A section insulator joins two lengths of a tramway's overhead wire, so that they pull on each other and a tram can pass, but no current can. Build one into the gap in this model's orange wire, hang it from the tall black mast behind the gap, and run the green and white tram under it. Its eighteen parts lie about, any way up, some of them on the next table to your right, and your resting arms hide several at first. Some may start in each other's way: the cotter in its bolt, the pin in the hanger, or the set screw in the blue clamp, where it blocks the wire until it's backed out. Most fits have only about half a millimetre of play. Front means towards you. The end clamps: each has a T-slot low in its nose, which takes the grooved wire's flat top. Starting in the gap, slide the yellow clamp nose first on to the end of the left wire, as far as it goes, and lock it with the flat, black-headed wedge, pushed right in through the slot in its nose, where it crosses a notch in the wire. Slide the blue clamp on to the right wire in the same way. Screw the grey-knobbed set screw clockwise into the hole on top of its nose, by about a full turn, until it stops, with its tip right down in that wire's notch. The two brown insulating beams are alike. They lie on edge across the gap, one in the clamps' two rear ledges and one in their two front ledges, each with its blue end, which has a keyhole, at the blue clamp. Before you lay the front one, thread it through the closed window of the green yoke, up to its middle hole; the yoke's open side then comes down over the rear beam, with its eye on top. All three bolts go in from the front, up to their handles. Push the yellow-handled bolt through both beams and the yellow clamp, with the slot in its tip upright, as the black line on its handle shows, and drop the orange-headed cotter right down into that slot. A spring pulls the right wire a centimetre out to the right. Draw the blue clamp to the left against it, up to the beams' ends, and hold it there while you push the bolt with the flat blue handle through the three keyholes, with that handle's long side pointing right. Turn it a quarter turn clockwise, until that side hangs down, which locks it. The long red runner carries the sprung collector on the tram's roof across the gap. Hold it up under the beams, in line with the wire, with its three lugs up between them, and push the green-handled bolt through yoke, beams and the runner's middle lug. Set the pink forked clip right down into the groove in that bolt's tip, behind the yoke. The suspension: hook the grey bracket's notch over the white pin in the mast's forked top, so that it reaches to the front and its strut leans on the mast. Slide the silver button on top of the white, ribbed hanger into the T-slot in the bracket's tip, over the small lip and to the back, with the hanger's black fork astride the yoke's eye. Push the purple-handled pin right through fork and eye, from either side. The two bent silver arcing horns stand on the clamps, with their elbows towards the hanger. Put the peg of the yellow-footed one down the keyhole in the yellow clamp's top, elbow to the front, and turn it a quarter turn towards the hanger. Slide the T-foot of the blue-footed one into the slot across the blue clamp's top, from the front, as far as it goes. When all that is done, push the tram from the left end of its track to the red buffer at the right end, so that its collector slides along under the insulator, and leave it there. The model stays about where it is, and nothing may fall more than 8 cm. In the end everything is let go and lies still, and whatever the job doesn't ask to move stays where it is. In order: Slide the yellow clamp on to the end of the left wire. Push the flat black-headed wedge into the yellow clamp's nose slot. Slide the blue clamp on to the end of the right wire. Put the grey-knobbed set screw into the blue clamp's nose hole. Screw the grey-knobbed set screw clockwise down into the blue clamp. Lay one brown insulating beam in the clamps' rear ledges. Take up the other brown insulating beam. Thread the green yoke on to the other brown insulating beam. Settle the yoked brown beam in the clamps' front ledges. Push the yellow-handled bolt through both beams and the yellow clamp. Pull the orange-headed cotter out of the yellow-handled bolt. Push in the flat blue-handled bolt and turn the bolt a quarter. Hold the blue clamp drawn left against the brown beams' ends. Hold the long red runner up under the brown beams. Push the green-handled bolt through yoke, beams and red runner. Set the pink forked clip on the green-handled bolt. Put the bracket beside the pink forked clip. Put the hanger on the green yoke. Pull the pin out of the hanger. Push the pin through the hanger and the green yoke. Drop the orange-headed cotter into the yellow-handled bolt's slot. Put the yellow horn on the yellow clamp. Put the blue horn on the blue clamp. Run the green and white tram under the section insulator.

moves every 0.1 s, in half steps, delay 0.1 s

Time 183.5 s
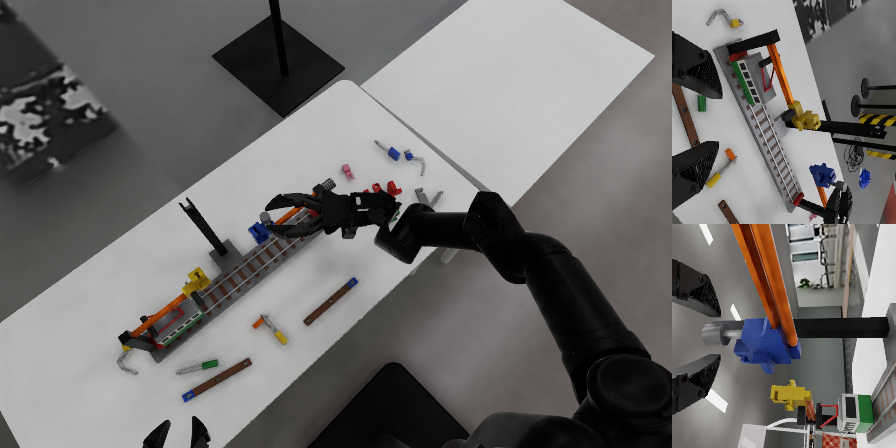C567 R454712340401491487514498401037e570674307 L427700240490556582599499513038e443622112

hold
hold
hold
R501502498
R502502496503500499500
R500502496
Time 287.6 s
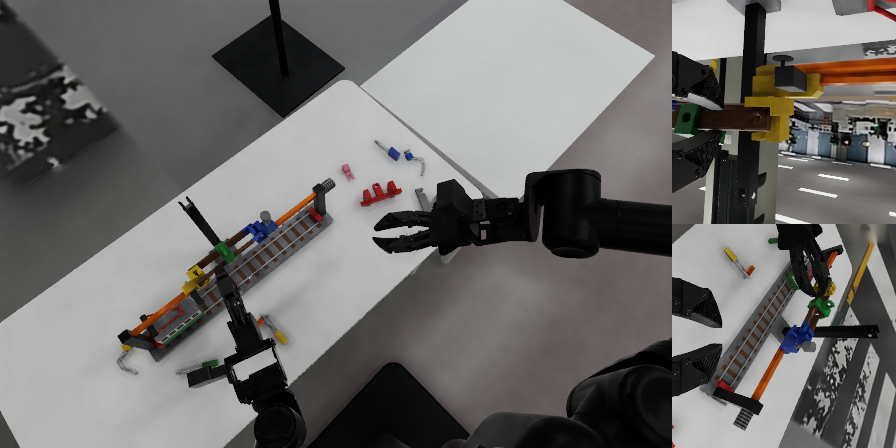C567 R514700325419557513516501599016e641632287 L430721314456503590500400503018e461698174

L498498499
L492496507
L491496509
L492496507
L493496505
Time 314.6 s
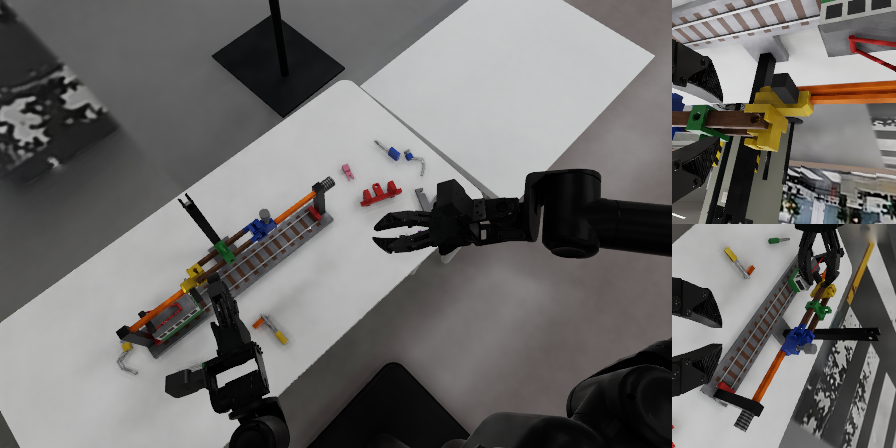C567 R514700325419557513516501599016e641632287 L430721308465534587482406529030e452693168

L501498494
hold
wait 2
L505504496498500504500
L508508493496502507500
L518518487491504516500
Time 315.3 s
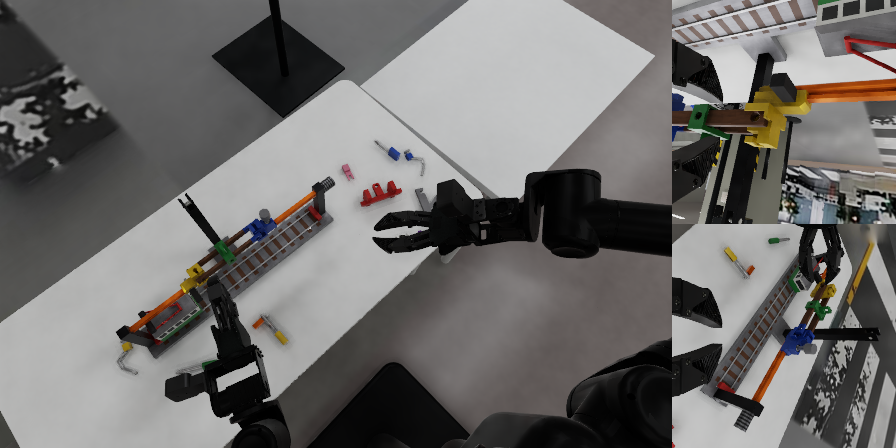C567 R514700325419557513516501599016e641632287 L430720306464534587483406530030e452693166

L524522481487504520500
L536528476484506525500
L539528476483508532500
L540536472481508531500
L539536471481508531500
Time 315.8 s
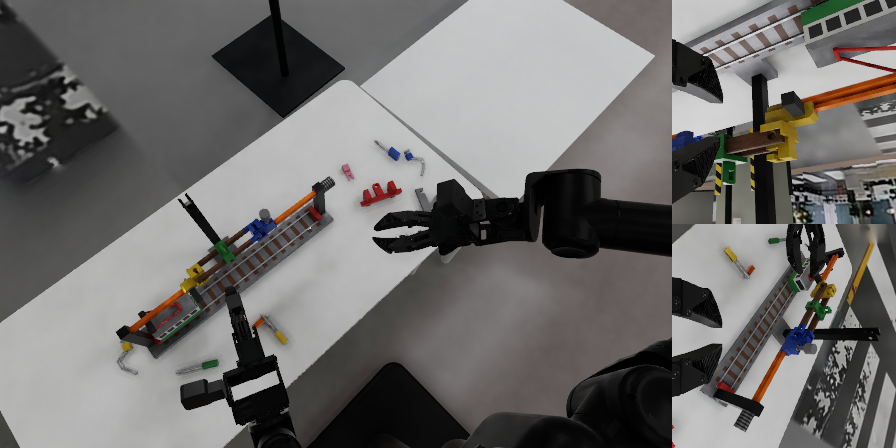C567 R514700325419557513516501599016e641632287 L437726301459536584506409542030e451692165

L537536470480508532500
L538536473478508531500
L538536473478508531500
L536534472481508531500e515510497
L538534473481508531500e518512496
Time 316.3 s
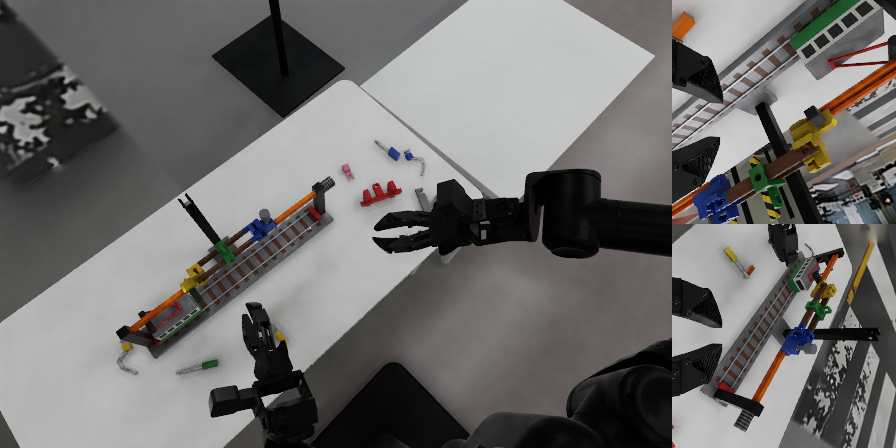C567 R514700325419557513516501599016e641632287 L445734293453538580534424555030e452693165

L540540469479506530500
L539540471480506532500
L541540470480508532500
L540542469479508530500
L540538469479508530500
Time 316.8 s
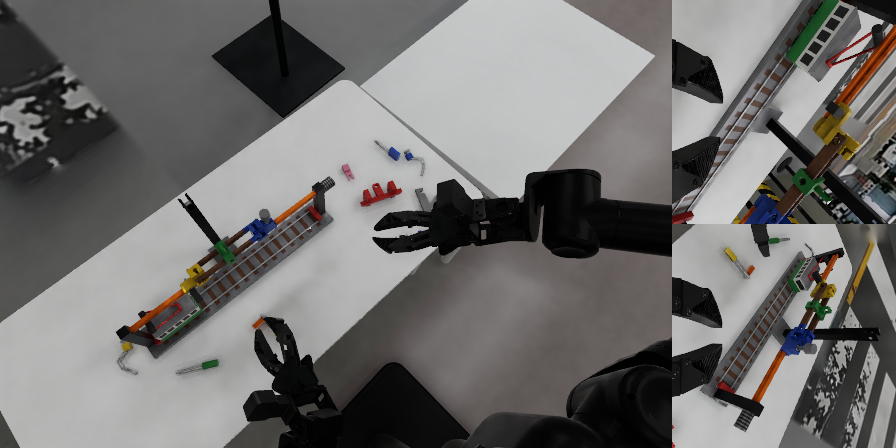C567 R514700325419557513516501599016e641632287 L453741286446536576556447564030e455695165

L540538472478508531500
L540538472480508532500
L539536471480508532500
L537536470479506530500
L526524482488504518500e519510494
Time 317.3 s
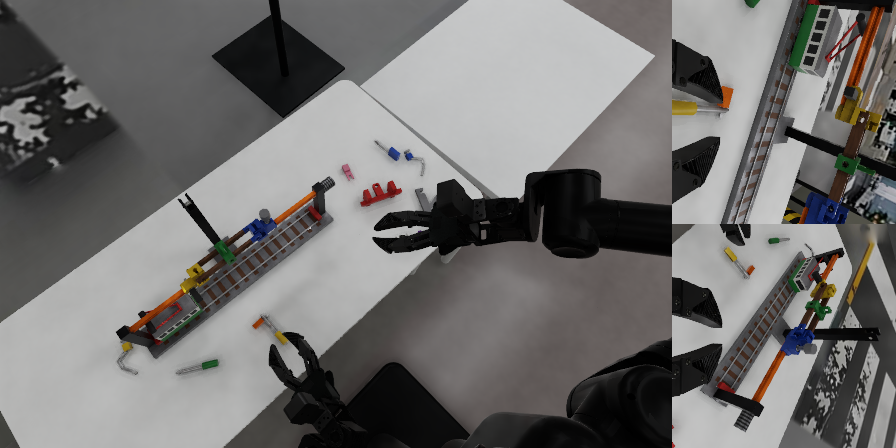C567 R514700325419557513516501599016e641632287 L461749278440533573570477567030e458697166

L520524488490504515500e523512492
L517526486489504517500
L516524488490502515500
L510516494493502508500
L508514498494502506500
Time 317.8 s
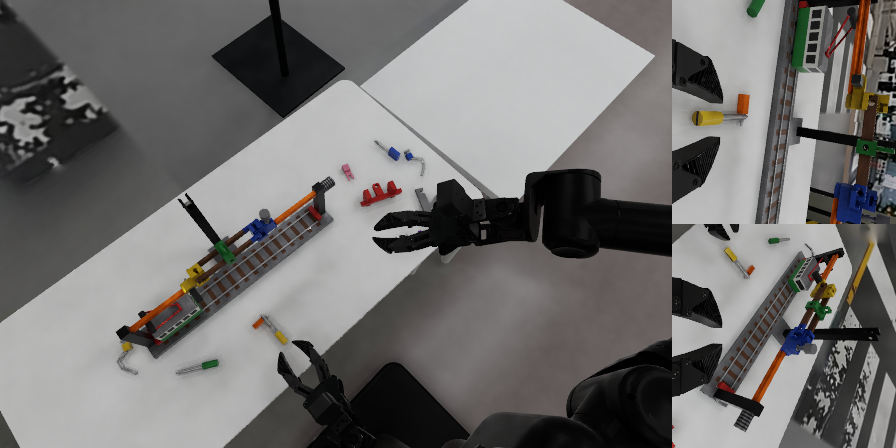C567 R514700325419557513516501599016e641632287 L465754275438531572574493567030e463699166

L505516498496502507500e517508494
L506518501495502509500e522510494
L504518497494502506500
L500512504
L496512507
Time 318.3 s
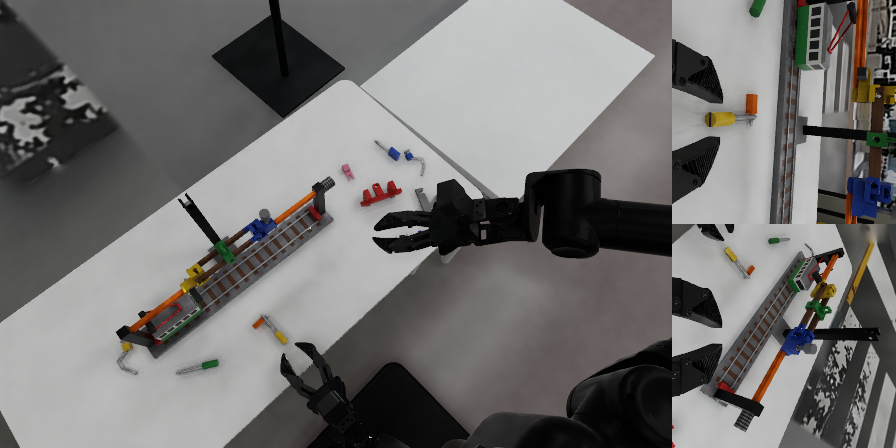C567 R514700325419557513516501599016e641632287 L466757275437530572575500566030e465700166

L496510507
L498506504
L504502502e509504496
L504500502e509504496
hold
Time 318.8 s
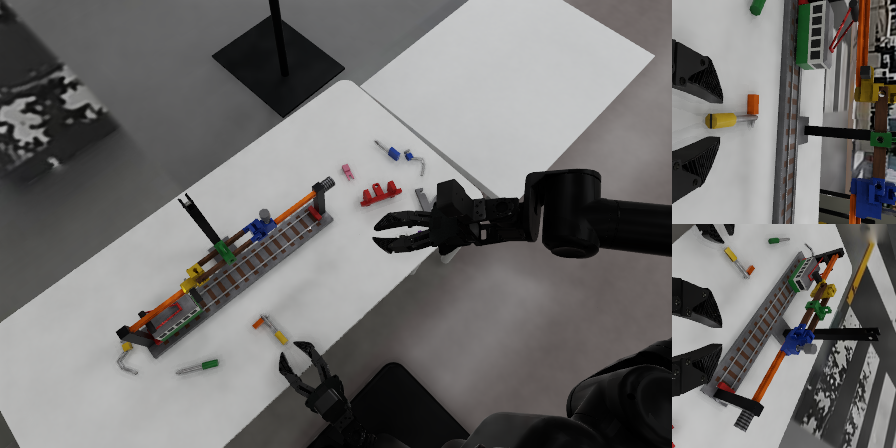C567 R514700325419557513516501599016e641632287 L466759275437530572576501566030e466701166

hold
hold
L498504508
L493508512500498500500
L486516517
L481520522502498501500
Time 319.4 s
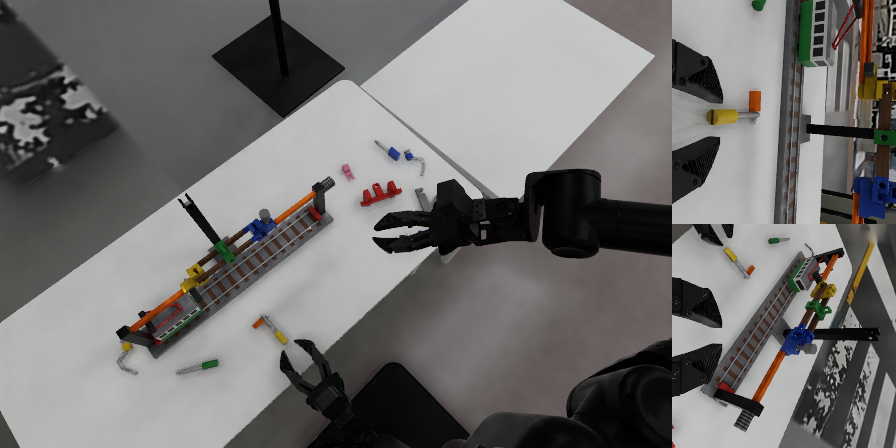C567 R514700325419557513516501599016e641632287 L466760277437530572575500566030e468701167

L479520518
L479516514
L484510509
L489506508
L494502503500498500469
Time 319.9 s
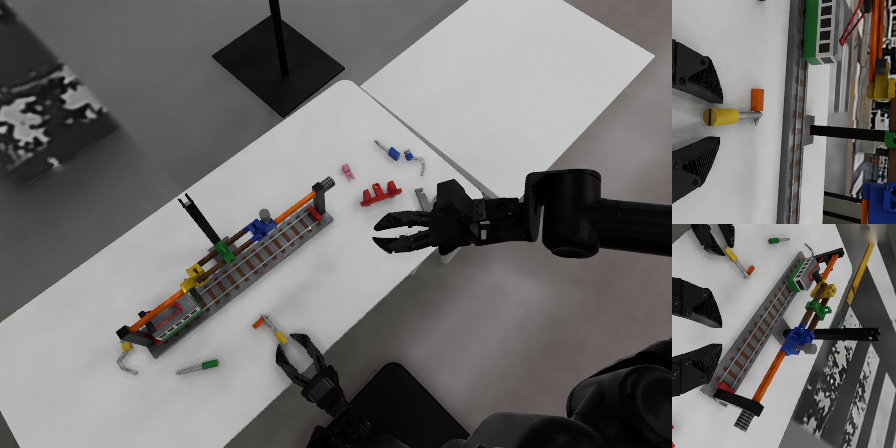C567 R514700325419557513516501599016e641632287 L462764281437529572575500566030e470702170

L497500501500498500469
L497498501500500500476
L497498501500500500485
L496498500500500500485
L496500500500500500485
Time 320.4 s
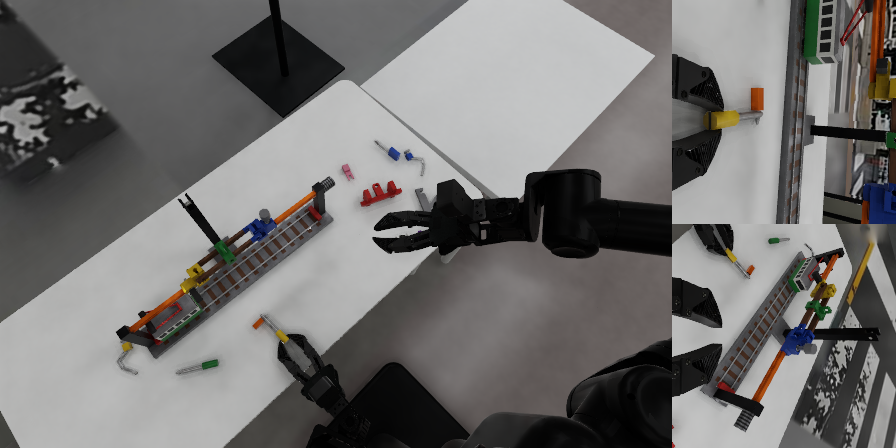C567 R514700325419557513516501599016e641632287 L462764281437530572575500566016e471702171

L498496499
L500490500
L501480498
L501472498
L505462496
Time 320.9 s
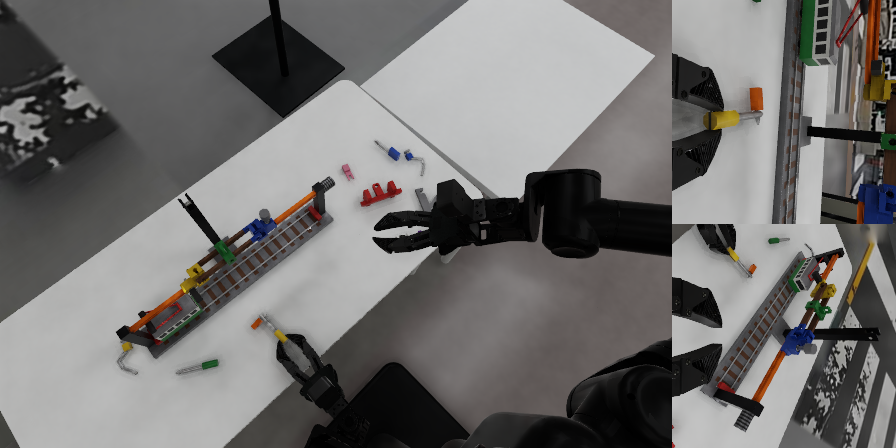C567 R514700325419557513516501599016e641632287 L462762281436530571575500566016e469702170

L511458492
L511464492e493498480
L509472496e499500481
L505488496
L504496497
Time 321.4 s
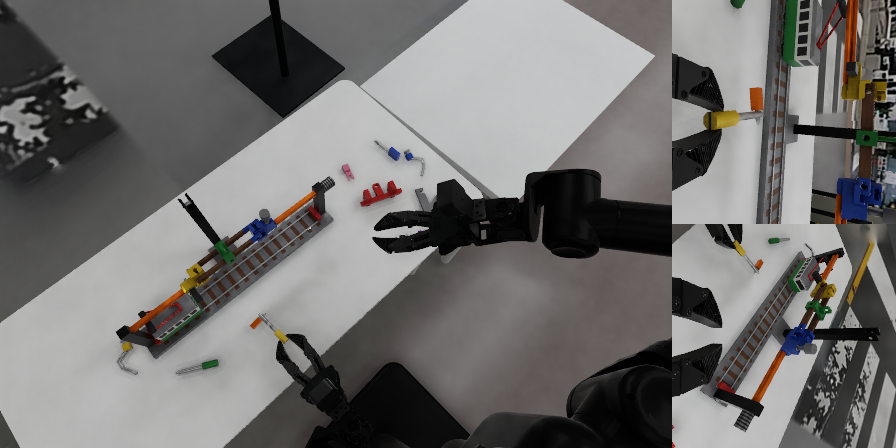C567 R514700325419557513516501599016e641632287 L463754280437529572575500566016e466700166

L502502496
L502502496
hold
hold
hold
R500500500500500500513 L500490500501502503490
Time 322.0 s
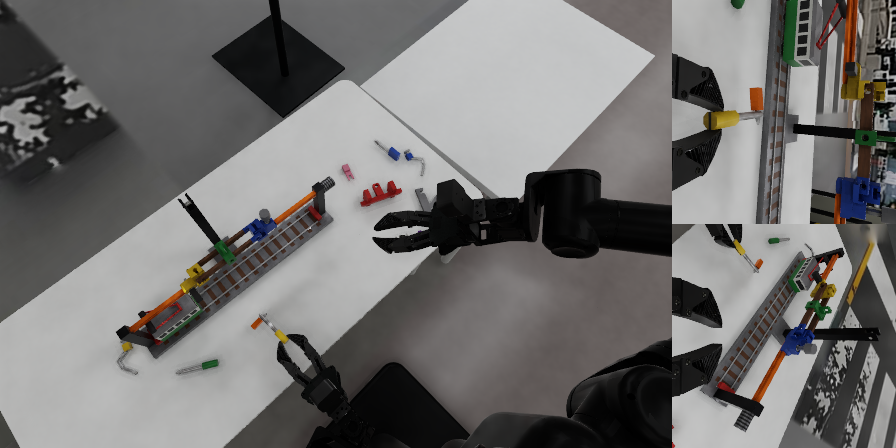C567 R514700325419557513516501599016e641632287 L463754280437529572575500566016e465700165

R500500500500500500513 L500480500504506505490
R500500500500500500510 L502458501507514508490
R500500500500500500505 L503440504509520512490
L503426506513524514490
L506424506514528517490e457474465
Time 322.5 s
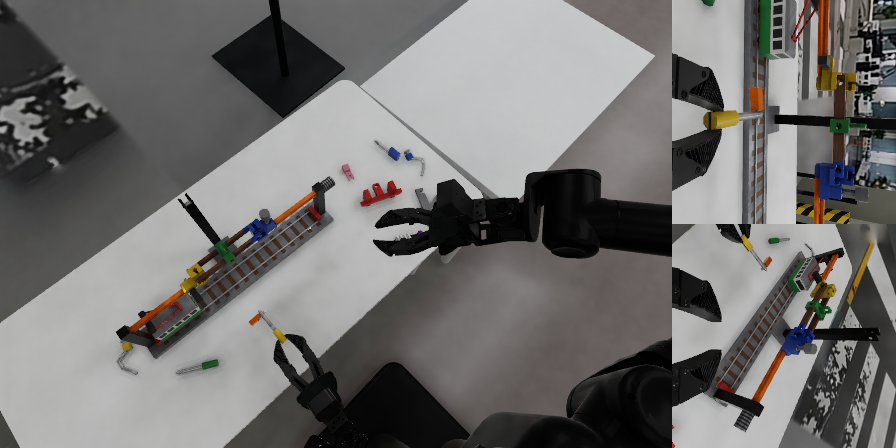C567 R514700325419557513516501599028e641632287 L463744279442521579581502558016e460697162

L505448503509520512490e473482474
L502452501509518512490
L505438503511526517490
R501500498 L501434503513528523490
L503436504513528523490
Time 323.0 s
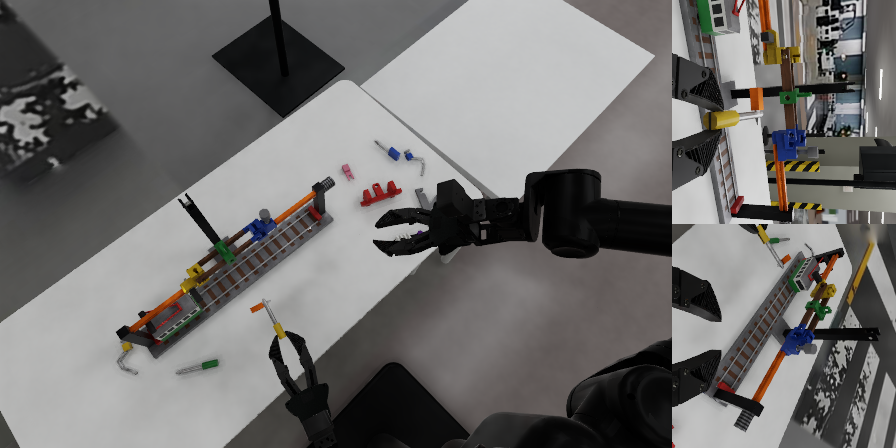C567 R514700325419557513516501599028e641632287 L464729279459506591591511540016e450691155

L504444505510528524490
L503446504509528525490
L503450504509526525490
L502454501506526526490
L504456502505524528490
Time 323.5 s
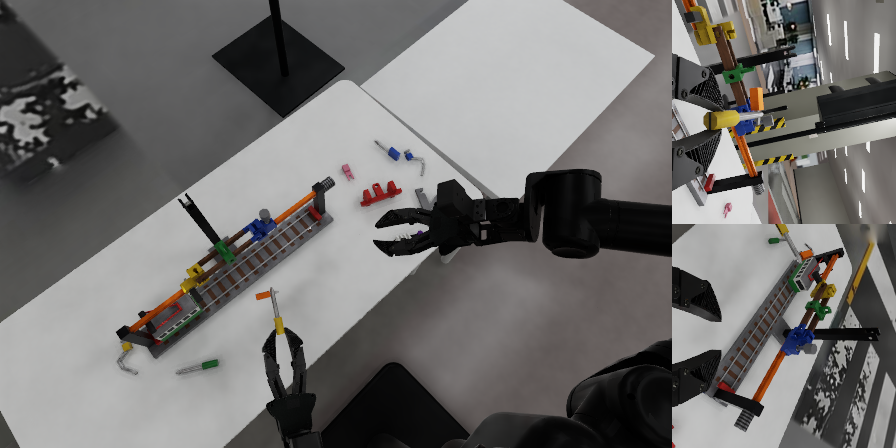C567 R514700325419557513516501599028e641632287 L465716280483492598594529519016e441682151

L503456504505524528490e478468486
L503462504504522530490
R500498500 L496462503503520531490
L500466504501520532490
L500468504501518532490
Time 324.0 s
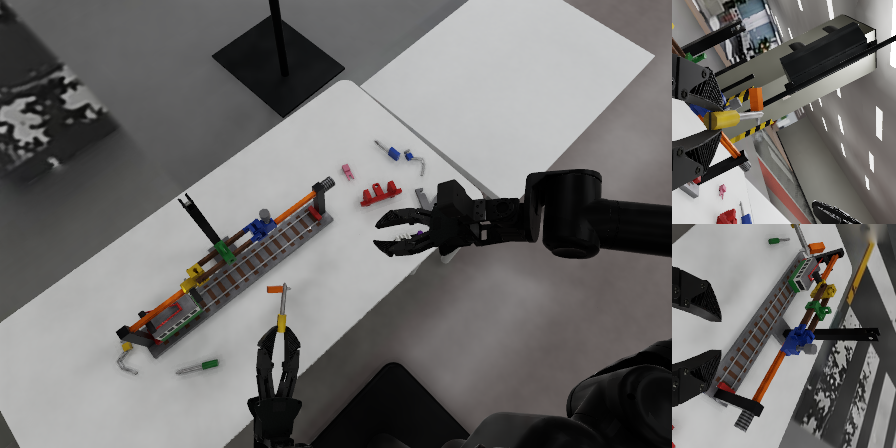C567 R514700325419557513516501599028e641632286 L467708280506488599585553501016e435673148

L500472504500516534490
L501474503499516536490
L501476503497514535490
L500480504497512535490
R500500500 L500484504494510536490
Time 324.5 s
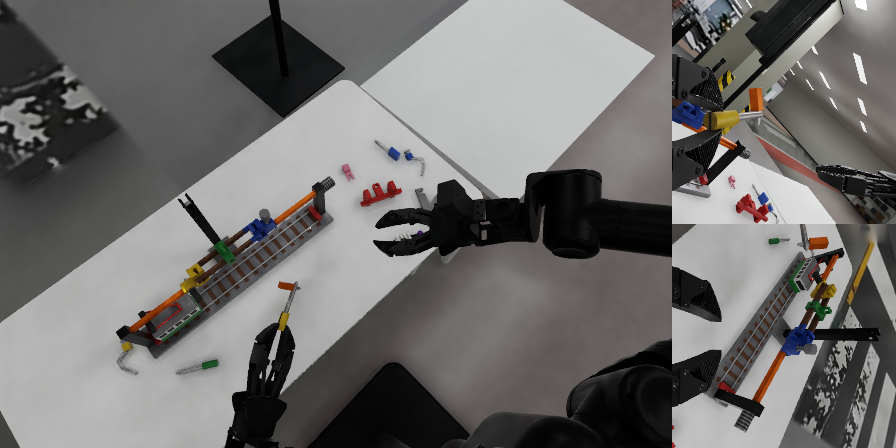C567 R514700325419557513516501599028e641632286 L468703280523495597564576489016e431665145

L500486504494508536490
L501488503494506536490
R501500498 L504492502492504535490
L504496502491502536490
L505498503490502535490
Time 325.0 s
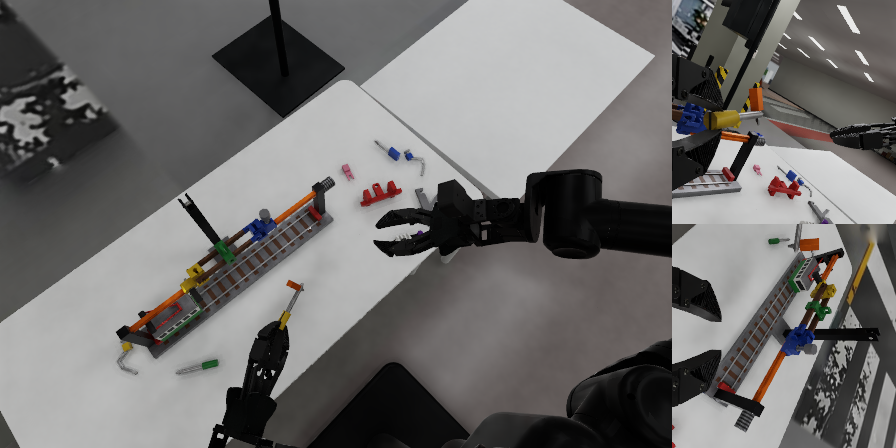C567 R514700325419557513517501599028e641632287 L467702280527510596536591480016e429659143

R495504497497504496500 L506504501488500534490
R490506492495506497500 L504508500491498534490
R478510486492512498500 L506512501489496533490
R473518483488518498500 L506518501487492532490
R464526469482520495500 L511518501489492533490e506528517
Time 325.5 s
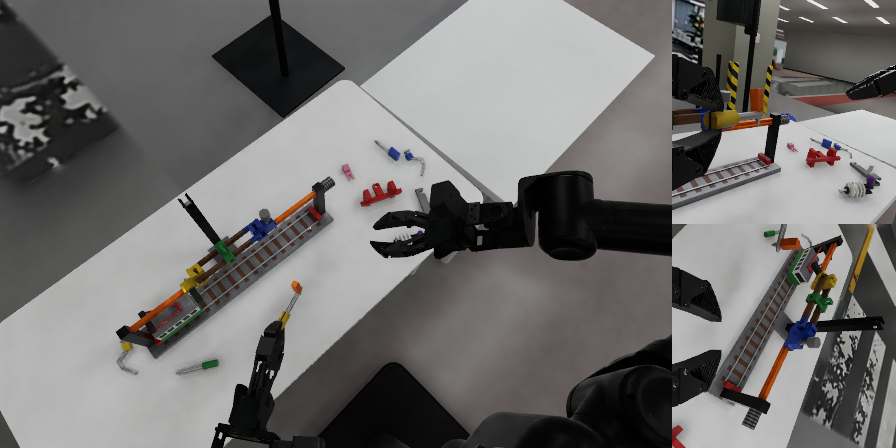C567 R512702325421559517525505597028e639633289 L467705281518528594506595470016e428657144

R461530467481526494500 L513524501487490532490e508536523
R457530465479526493500 L512534500486488529490
R457532465478526495500 L514538499487488527490
R458530468480526496500 L512548495486484526490
R461534467478526495500 L512552495486482526490
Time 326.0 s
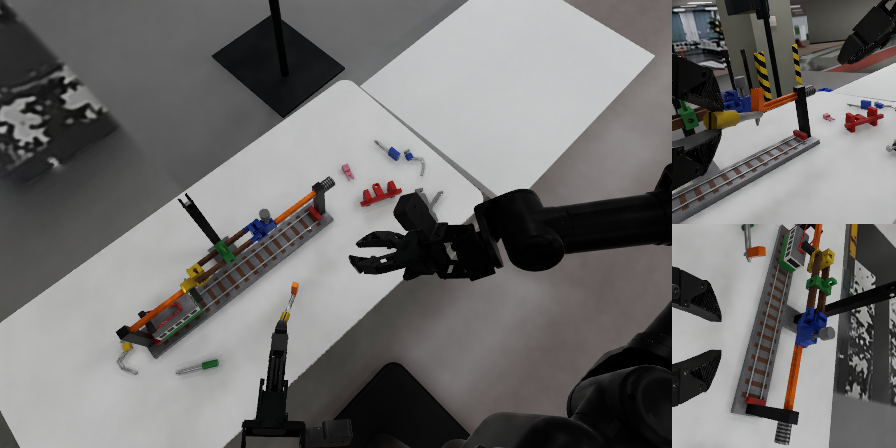C567 R502708318429566525549520585028e628635301 L467711282497540592481590460016e430666152

R459534466479526493500 L512564495486482526490
R460534469479528493500 L509572496486480526490
R461534467478528495500 L508582498487478525490
R478524479487516495500 L508556498492488514490
R494512490 L505530496495498504490e516518504
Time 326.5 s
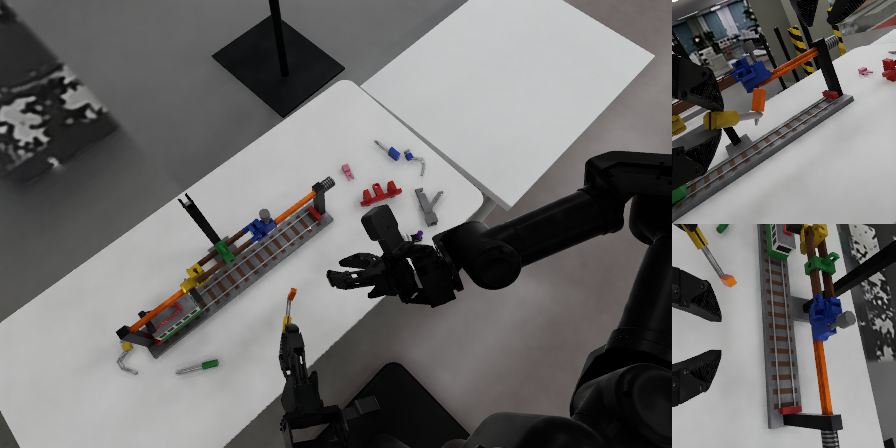C567 R493715311439574528568531566028e612639312 L468724281472545585470580448016e438680168

L496506498
hold
hold
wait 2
R492506498496506500500 L498510504499498502490
R484510496491510500500 L492516507
